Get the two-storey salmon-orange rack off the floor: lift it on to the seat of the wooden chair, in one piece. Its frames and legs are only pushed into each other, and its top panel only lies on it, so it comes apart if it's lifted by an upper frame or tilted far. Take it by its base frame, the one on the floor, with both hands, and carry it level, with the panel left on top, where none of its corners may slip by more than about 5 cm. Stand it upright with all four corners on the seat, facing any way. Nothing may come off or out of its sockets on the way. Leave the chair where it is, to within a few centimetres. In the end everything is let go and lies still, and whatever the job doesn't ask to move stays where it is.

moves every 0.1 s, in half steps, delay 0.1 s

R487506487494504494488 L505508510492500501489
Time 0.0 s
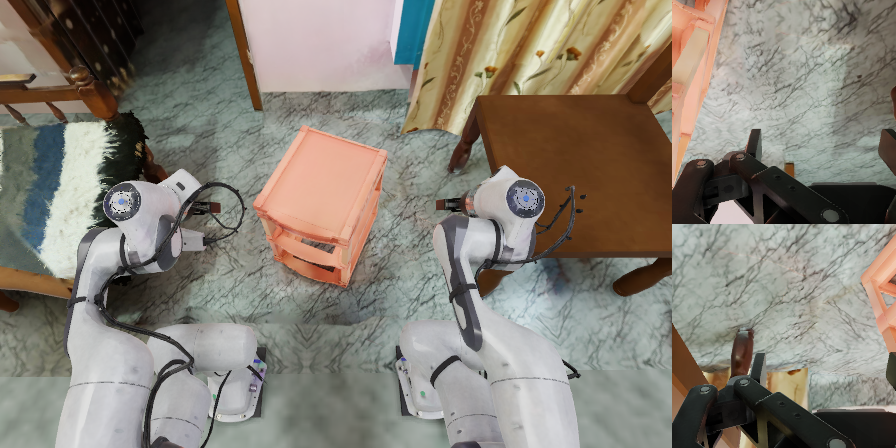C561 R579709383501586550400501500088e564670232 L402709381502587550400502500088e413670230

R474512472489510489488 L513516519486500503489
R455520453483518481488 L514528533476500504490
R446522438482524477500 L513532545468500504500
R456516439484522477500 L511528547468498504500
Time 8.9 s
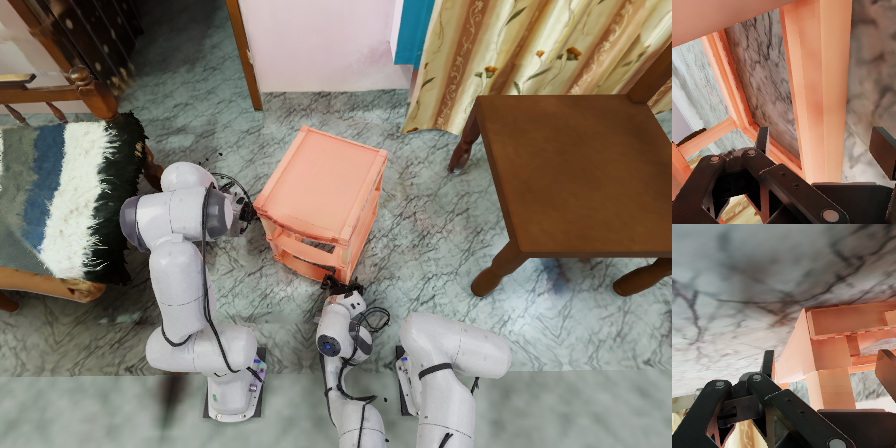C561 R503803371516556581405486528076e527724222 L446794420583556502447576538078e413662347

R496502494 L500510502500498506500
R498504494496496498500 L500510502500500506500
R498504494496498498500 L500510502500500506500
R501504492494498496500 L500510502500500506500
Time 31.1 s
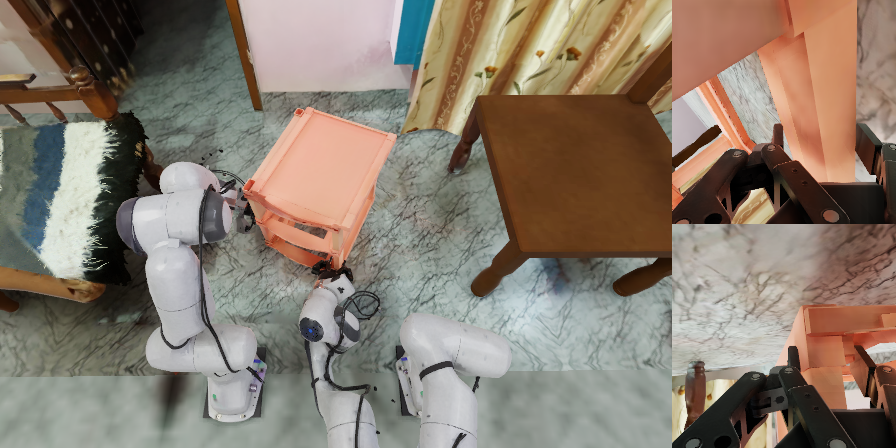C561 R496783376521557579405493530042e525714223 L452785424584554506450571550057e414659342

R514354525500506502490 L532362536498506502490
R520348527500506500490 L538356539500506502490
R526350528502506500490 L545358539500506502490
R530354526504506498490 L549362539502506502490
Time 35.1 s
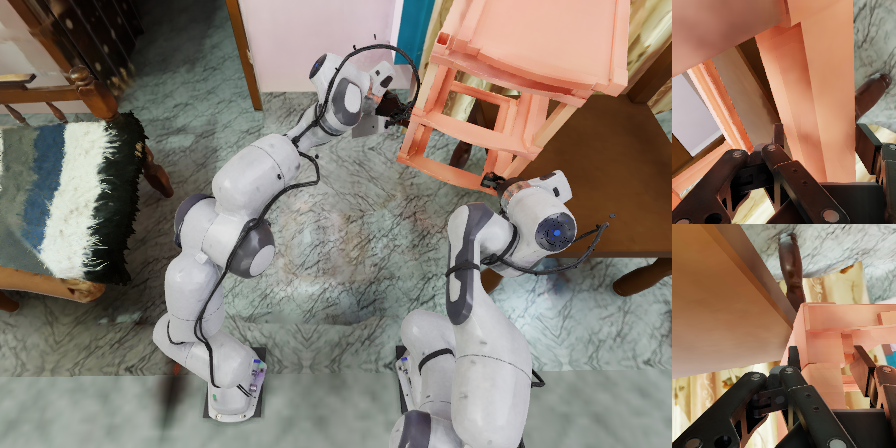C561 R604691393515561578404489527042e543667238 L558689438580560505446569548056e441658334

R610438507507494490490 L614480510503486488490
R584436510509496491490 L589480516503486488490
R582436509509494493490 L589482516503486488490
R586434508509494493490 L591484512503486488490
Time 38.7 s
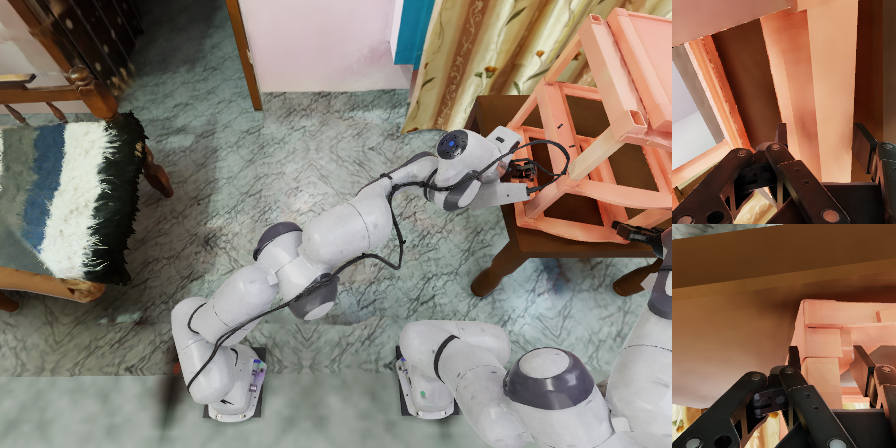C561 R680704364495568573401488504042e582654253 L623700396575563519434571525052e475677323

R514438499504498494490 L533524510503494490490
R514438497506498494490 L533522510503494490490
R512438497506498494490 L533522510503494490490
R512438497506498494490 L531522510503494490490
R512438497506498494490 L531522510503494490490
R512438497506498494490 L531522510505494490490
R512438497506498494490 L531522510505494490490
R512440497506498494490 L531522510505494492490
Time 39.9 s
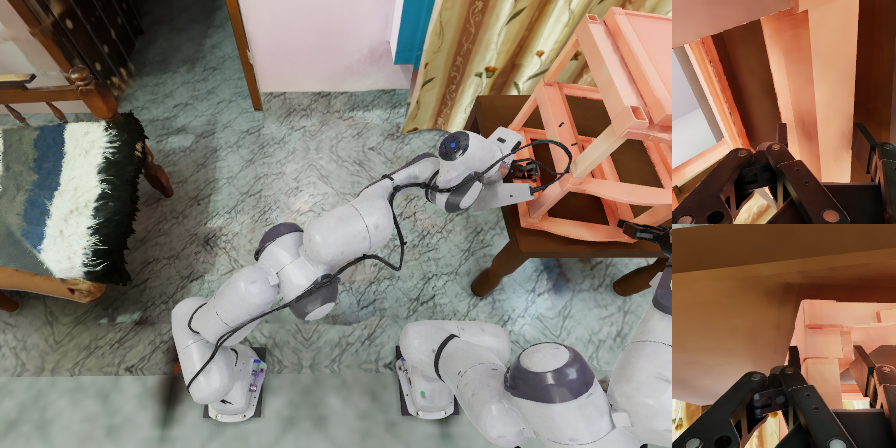C561 R682701364495569572401489503042e583653255 L624700395576562519435573521052e476677323

R502464502508500497490 L525532518510498495490
R502464502508500497490 L525530518510498495490
R502464502508500497490 L525530518510498495490
R502464502508500497490 L525530518510498495490
R502466502508500499490 L523532518510498497490
R500472502506500498490 L523534518508498497490
R498478502506500500490 L519536515508500499490
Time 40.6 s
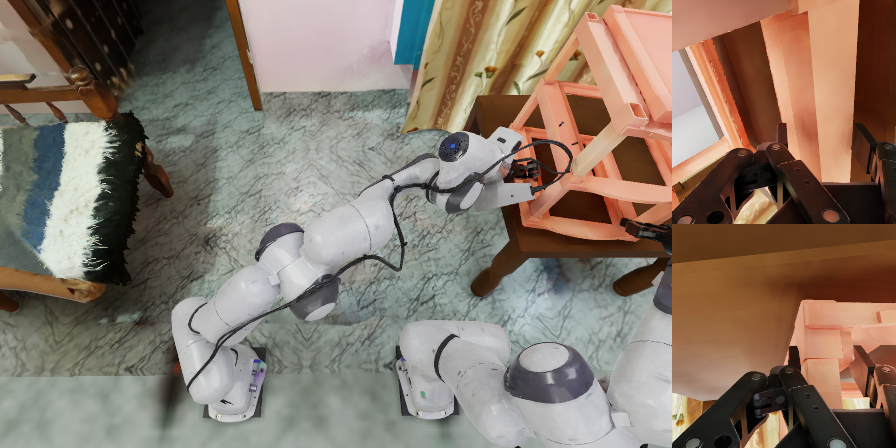C561 R683699364496569573400491503042e582653255 L625699395577561520436574521052e476678323

R496482502 L517538515508500501490
R494484502 L515536515508500501490
R494484504 L515536515508500501490
R494484504 L513536515508500501490
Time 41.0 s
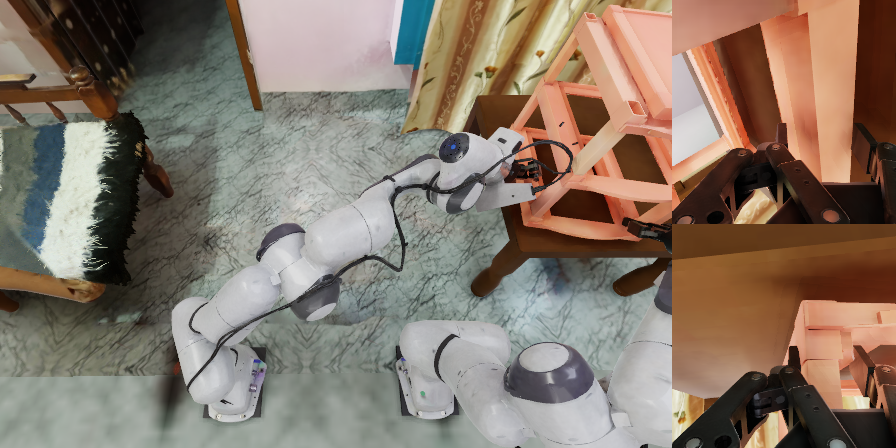C561 R683699364496569573400491503042e582653255 L625699396577561520436574521052e476679323

R492486503 L513536515508500501490
R492486503 L513536515508500501490
R494488504502498498490 L513536513506500498490
R494490504500498494490 L511538511502500496490
R494494504497496490490 L512538507498500494490
R492498503495496488490 L508532503499502492490
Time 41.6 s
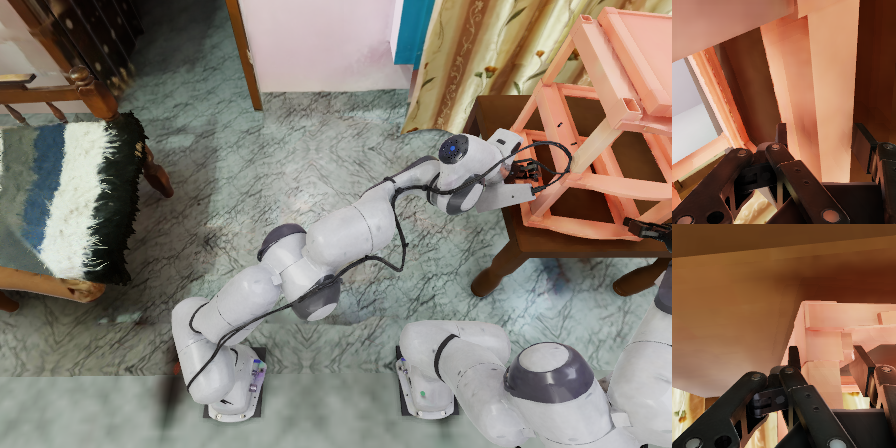C561 R684698363497569572400492503042e582653255 L626701396577560520437575519052e477679323

R490502501493496487490 L506526500499502492490
R488506501493496489490 L502520498497502492490
R488510499495496492490 L502516498499502492490
R488514499494496494490 L500514496498502494490
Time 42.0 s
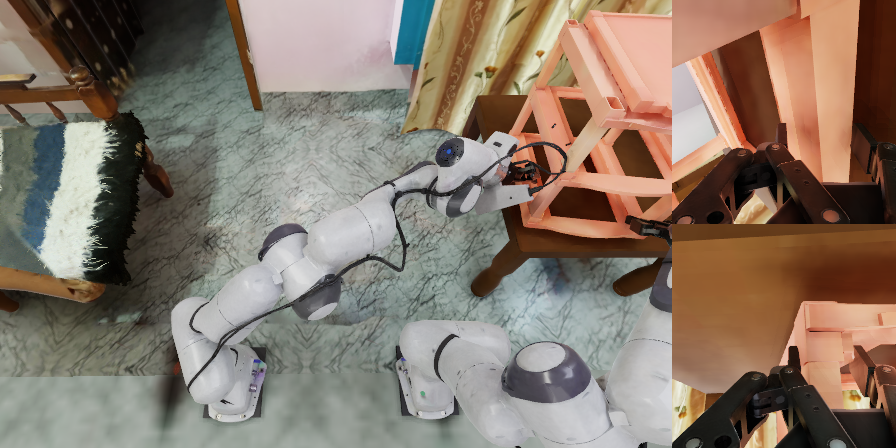C561 R684697364500570571400498503042e582653255 L627703396579558518439577517052e477680324

R488520497494496496490 L500514496
R486522497494496498490 L500514494
R486522497494496498490 L500512494
R486522497496498498490 L500512494
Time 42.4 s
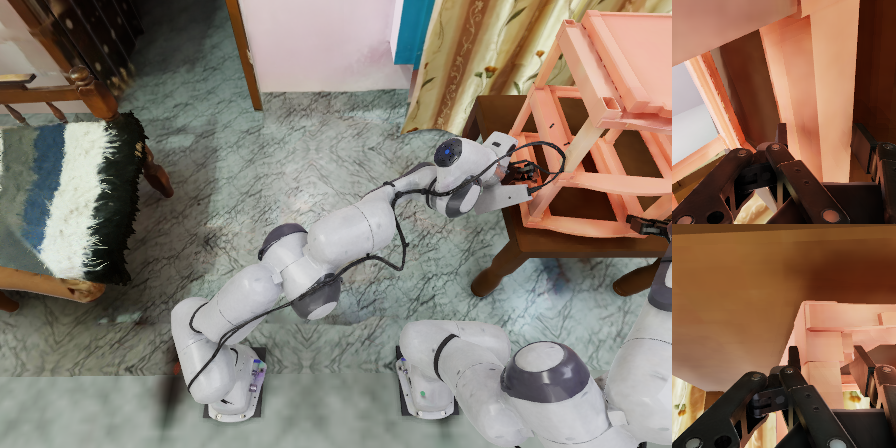C561 R684696364501571571400499503042e581653255 L627703396580558518440578517052e477680324

R486522497 L500512494
R486522497 L500512494
R486522497 L500512494
R486522497 L500512494
R488520497 L500512494
R488518499 L500510494
R490516499 L500510494
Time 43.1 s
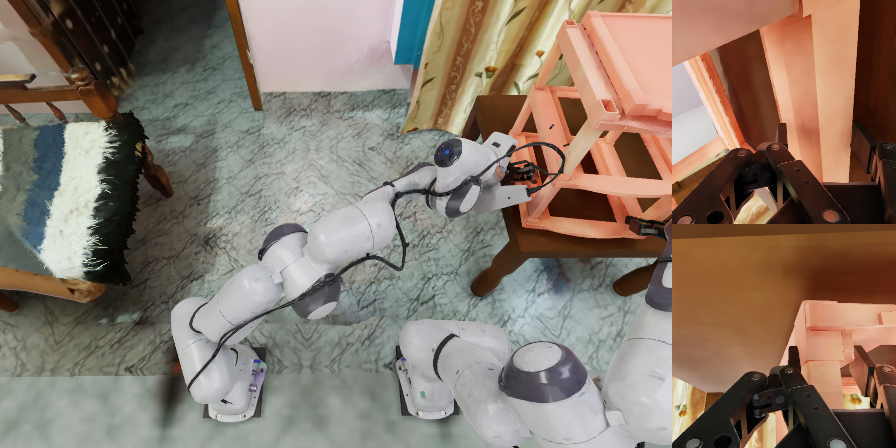C561 R684697364502571570400500503042e581653255 L627704397579558518439577518052e477680324

R490516499 L500510494
R490516499 L500508494
R490516499 L498502494496500496519
R490516501 L494496494496500496519
R490516501 L484488495496500496519
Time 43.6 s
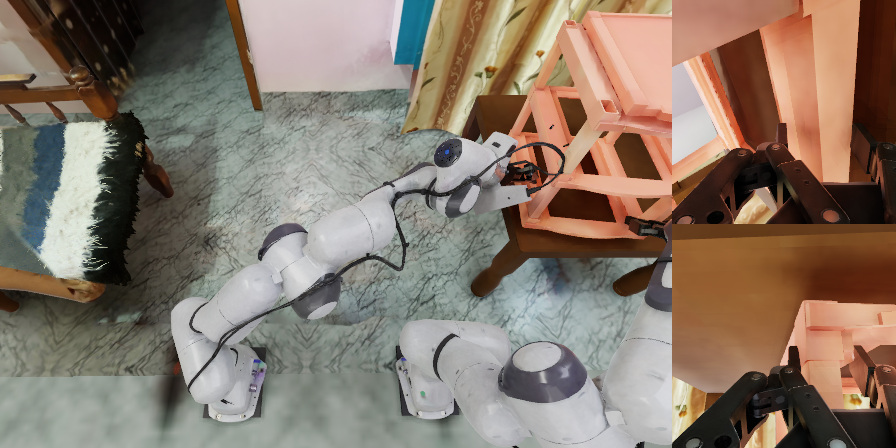C561 R684697364502571570400500503042e580653255 L627704397579558518439577519054e477680324

R490514501 L474478496496500496513
R496514504498496502490 L451464489494500496500
R499514508 L433454477494500496500
R501514508 L442464468492500495500
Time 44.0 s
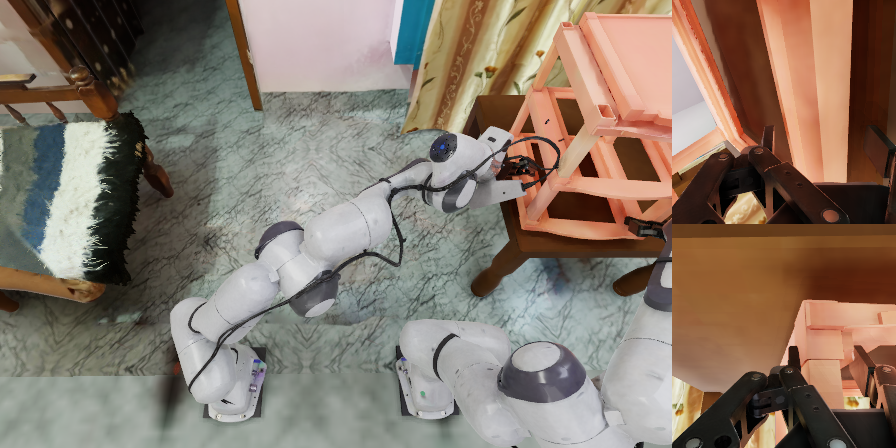C561 R684697364502571570400502501042e580652255 L623701400579558520439577520070e474677324

R511514515500494504490 L431470457492502495500
R521516521500492506490 L421476451492502495500
R524516524500492506490 L427486453492500495500
R536516530502490506490 L421490449492500497500
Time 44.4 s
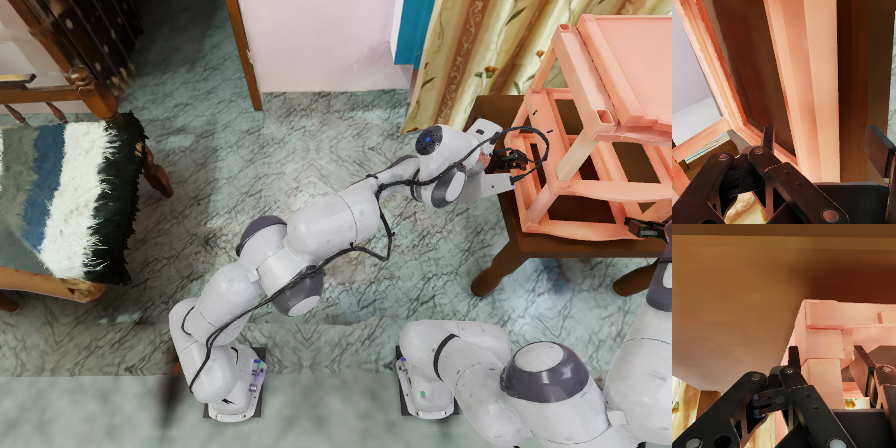C561 R685698364501571570400503499042e582653256 L614695400580557519440577520070e467667322

R542514535504488506490 L423492447492500497500
R538510533504490506490 L437494450492500495500
R538512535503490508490 L451498455492500495500
R536510532505492508490 L463502459492500495500
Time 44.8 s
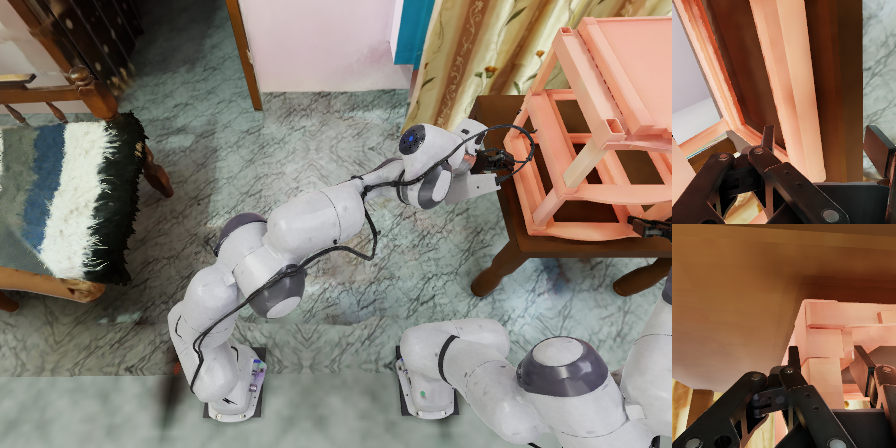C561 R689700367496570572400503492042e589654258 L605693398580557519440577520070e459659319

R534508530506494506490 L474504464494498496500
R530510528506496506490 L484504469494498496500
R524508524506498506490 L490502469494498496500
R523508522506498506490 L494500472494500494500
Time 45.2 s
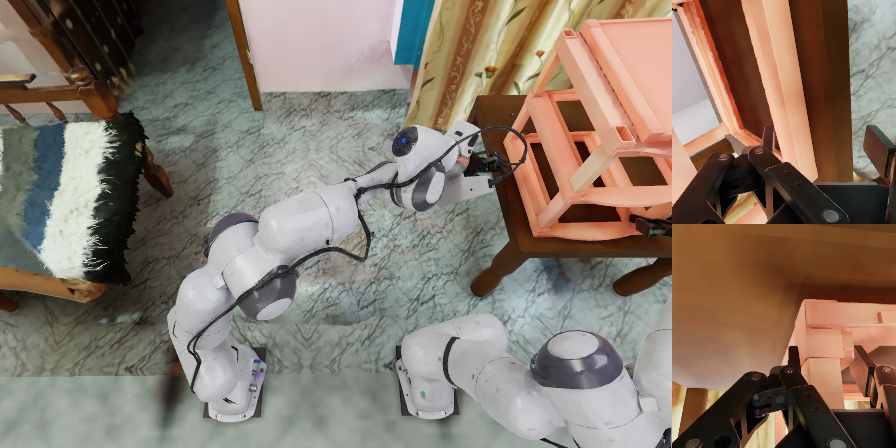C561 R693703370492568573401502488042e595655260 L601693396579558518439577520070e456657317

R519504517506500504490 L496498474494500494500
R517506517508500505490 L496498474494498494500
R517508515510500503490 L496498476494498494500
R517508515510500503490 L496496474494498494500
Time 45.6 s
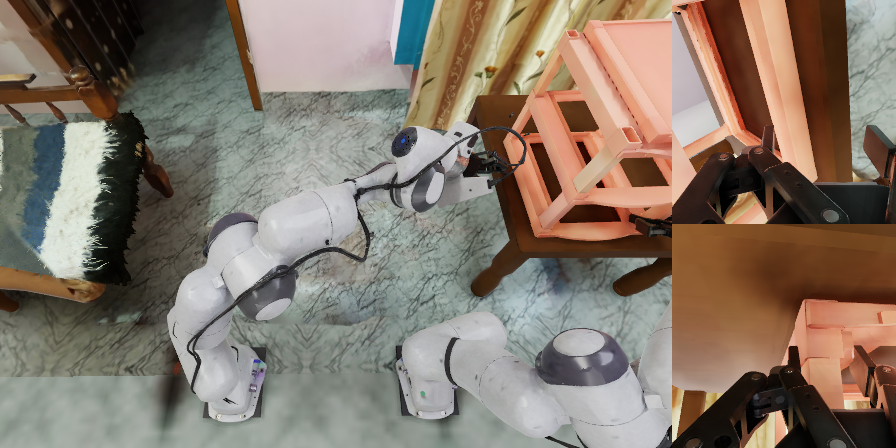C561 R694704370490567573401500487042e597656261 L601694396579558518439577520070e456657317

R515508513510500501490 L496496474494498494500
R515508513510500501490 L496496474494498496500
R515508513510502501490 L496496474494498496500
R515508513508502501490 L496498474494498496500
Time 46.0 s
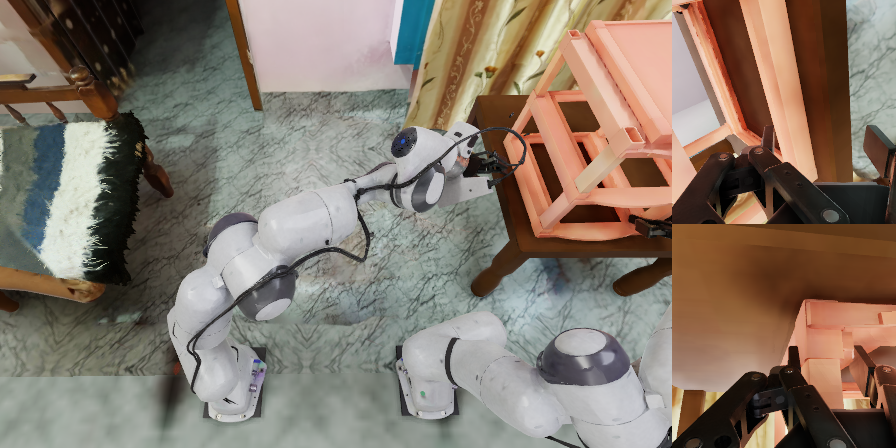C561 R694705371490566574401500486042e598656261 L601694396579558518439577520070e456657317

R513508513508502501490 L496498474494498496500
R513508513508502501490 L496498474494498496500
R513508513508502501490 L496498474494498496500
R513508513508502501490 L496498474494498496500
R513508513508502501490 L495498478494498496500
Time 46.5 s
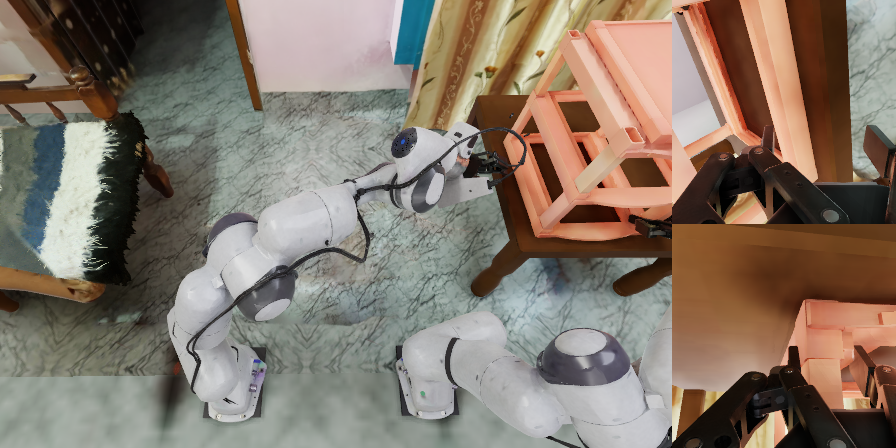C561 R694705371490566574401500486042e598656261 L601694395580558518440577520070e455656317

R513508513506502500490 L495498484494498496500
R511508511 L497498492
R509508509
R508508507
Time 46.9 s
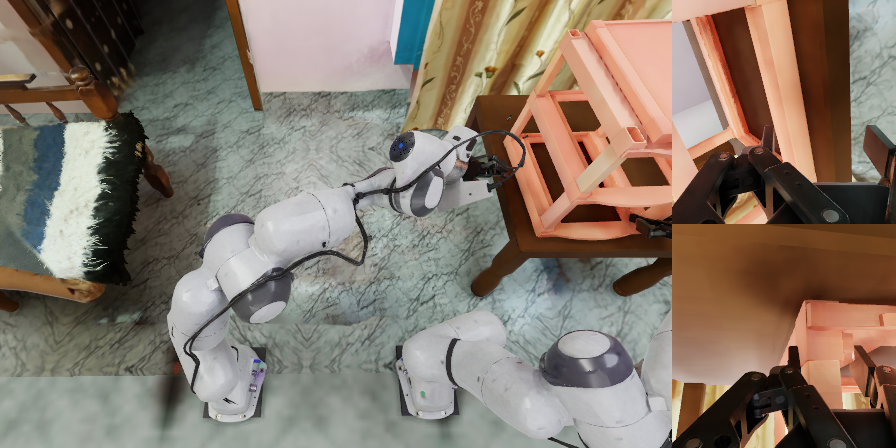C561 R695705371489563577401500485042e599657260 L601693392580557518441578518070e454655316

R508508507
R508508505
R508508505
R506508504
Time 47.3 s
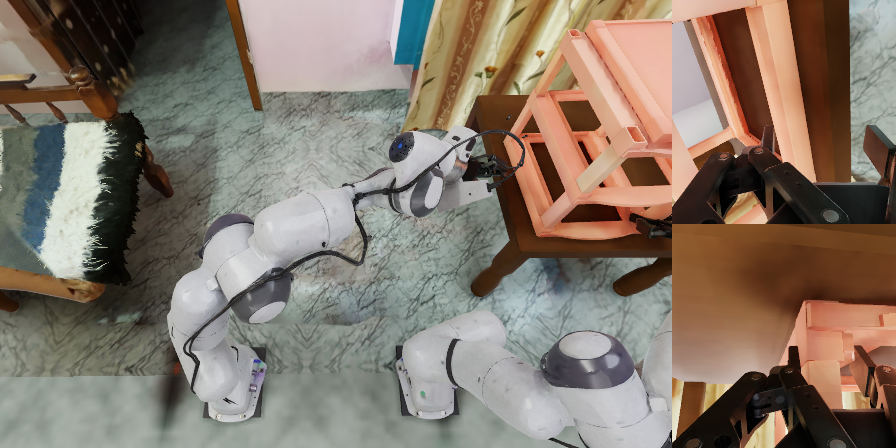C561 R695705372489563577401501485042e600657260 L600693392581557517441579517070e454655316

R506508504
R504504498498504500534
R505500492498504500534
R505498490498504500534
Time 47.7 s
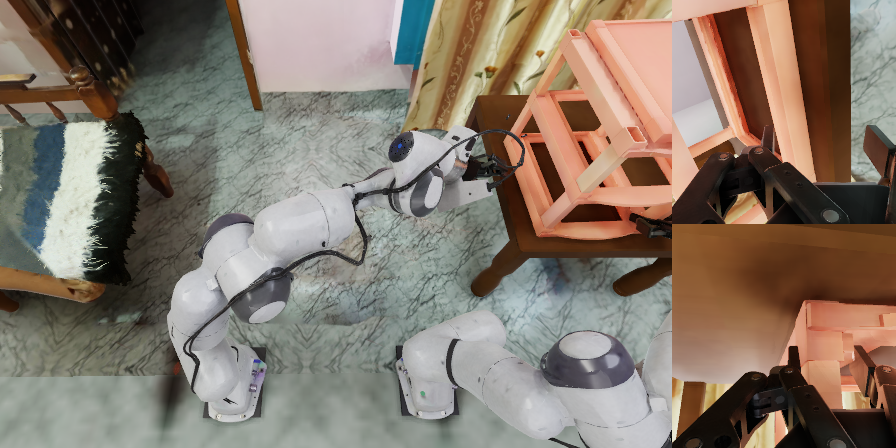C561 R695705372489563577401501485046e600657260 L600693392581556517441579517070e454655316

R499498488498502502527
R491490477498502506514
R492482467496502506500
R492462443496502506500
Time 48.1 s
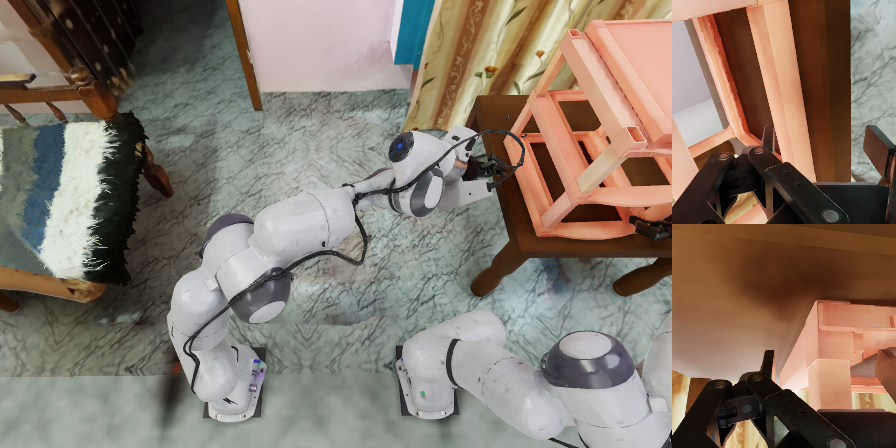C561 R698704371492563578401504487076e599657260 L600693392581556517441579517070e454655316

R489446423495500508500
R486434407495498508500
R487428397495498508500
R484438413495498508500
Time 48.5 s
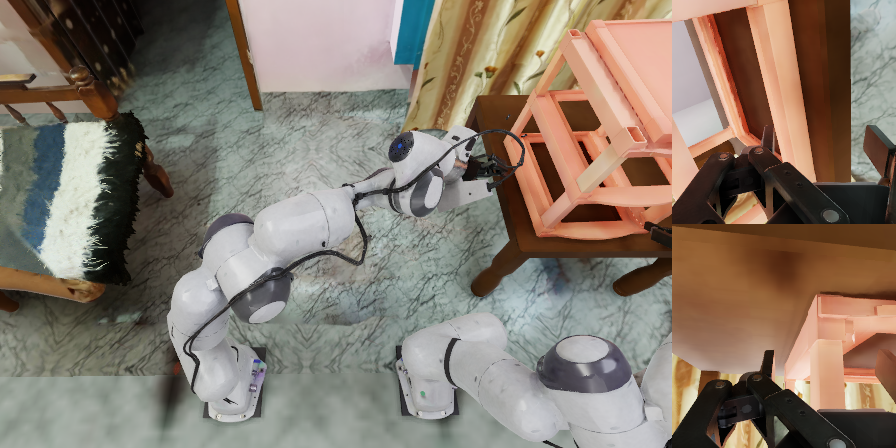C561 R700697362493562578401504488076e597657258 L600693392581556517441579517070e454655316

R481452429495498508500
R477474456494498506500
R474488476492498505500
R473498488489498507500
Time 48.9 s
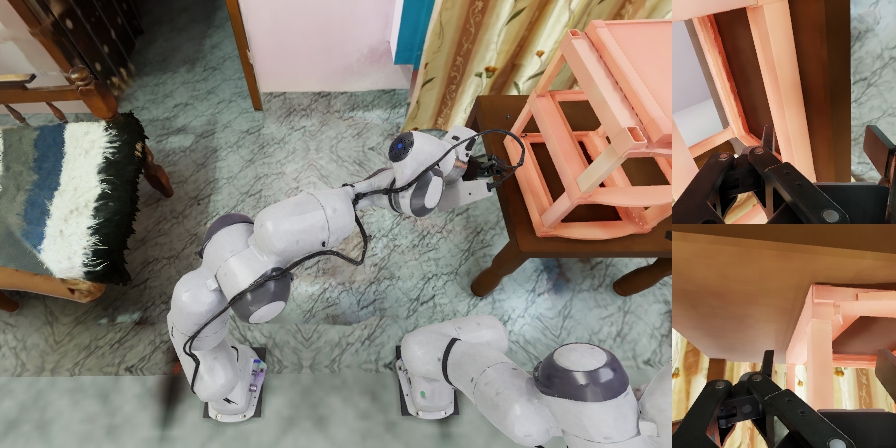C561 R701690352493560579401504488076e595657255 L600693392581556517441579517070e454655316

R473502490489498507500
R475504488489498507500
R475504488489498507500
R475504488489498507500
R475504488489498507500
R475504488489498507500
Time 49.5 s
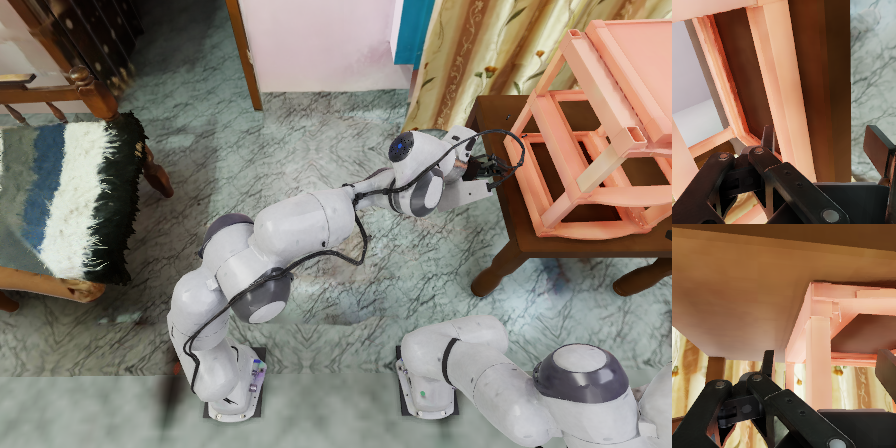C561 R700690352492561579401504487076e594657255 L600693392581556517441579517070e454655316

R481500489491500507500
R487498491494502506500
R494498494
R496500496
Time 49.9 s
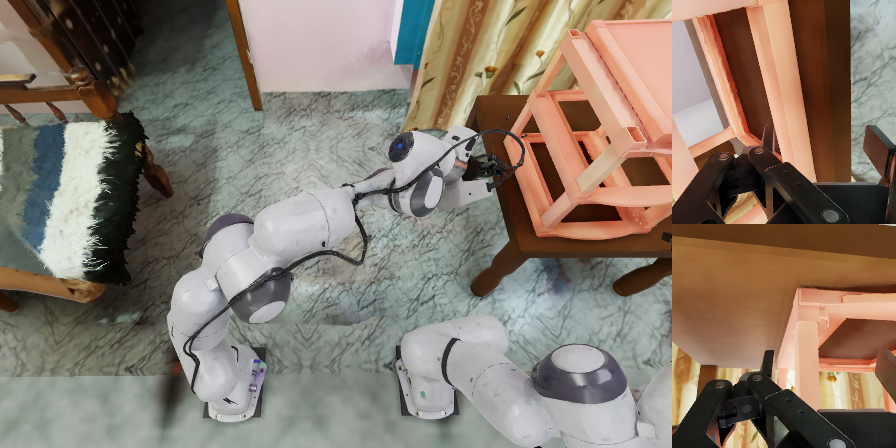C561 R698690351490563577401502486076e594657255 L600693392581556517441579517070e454655316

R496500498
R496500498
R496500498
R496500498
R496500498
hold
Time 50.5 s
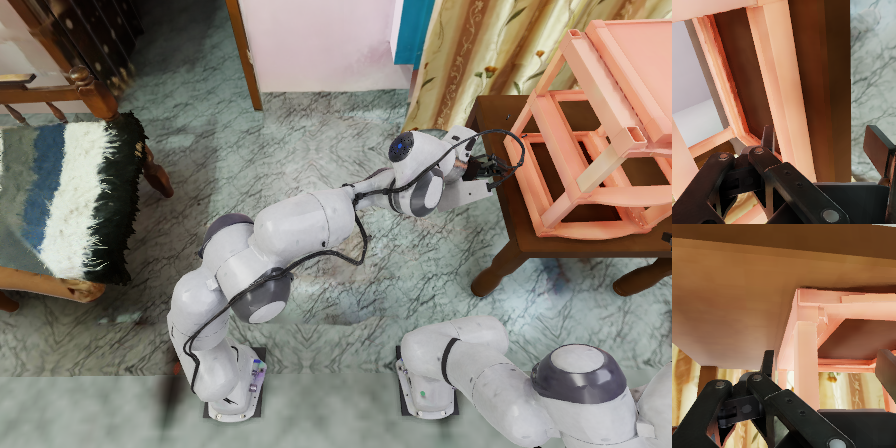C561 R698690351490564577401501486076e594657255 L600693392581556517441579517070e454655316

hold
hold
hold
hold
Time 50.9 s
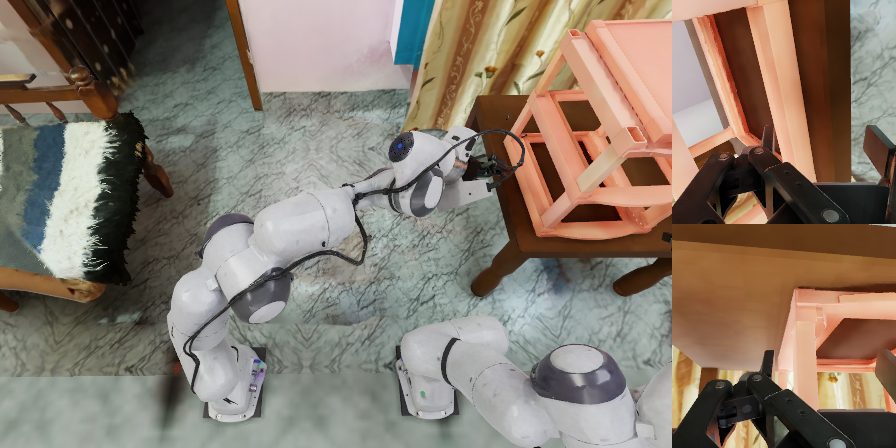C561 R697690351490564576401500487076e593657255 L600693392581556517441579517070e454655316

hold
hold
hold
hold
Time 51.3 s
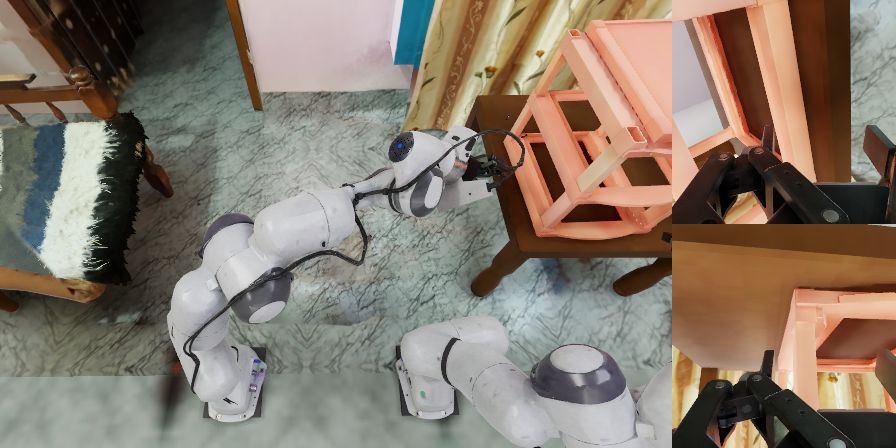C561 R697690351490564576401500487076e593657255 L600693392581556517441579517070e454655316

hold
hold
hold
hold
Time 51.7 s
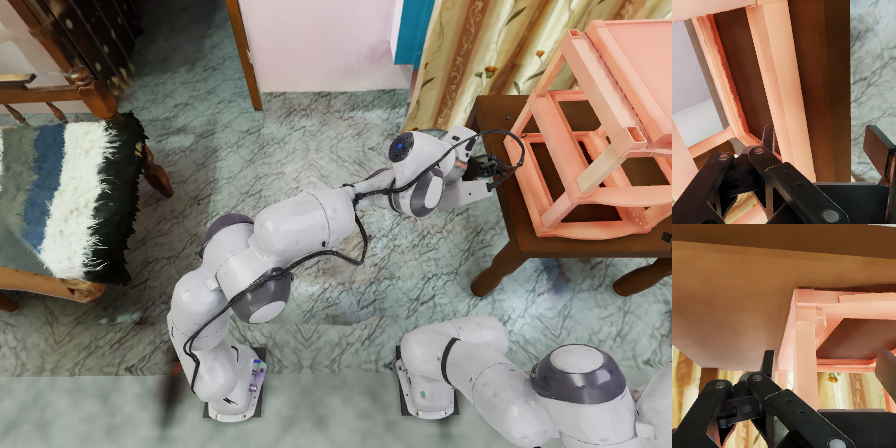C561 R697690351490564576401500487076e593657255 L600693392581556517441579517070e454655316

hold
hold
hold
hold
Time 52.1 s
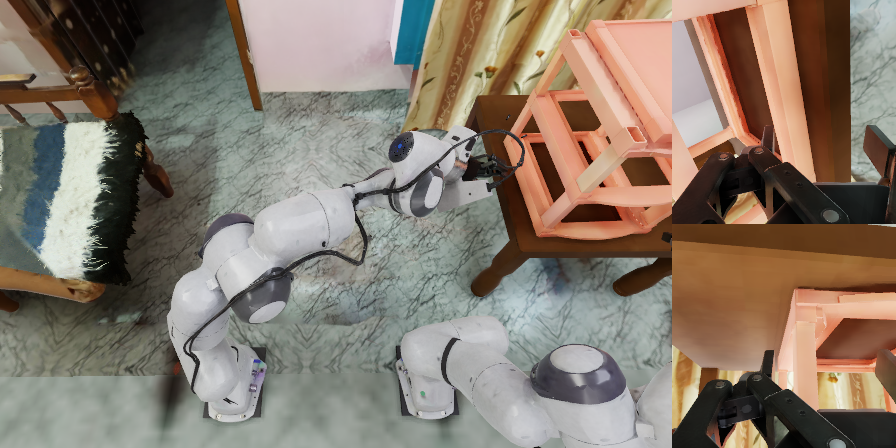C561 R697690351490564576401500487076e593657255 L600693392581556517441579517070e454655316

done
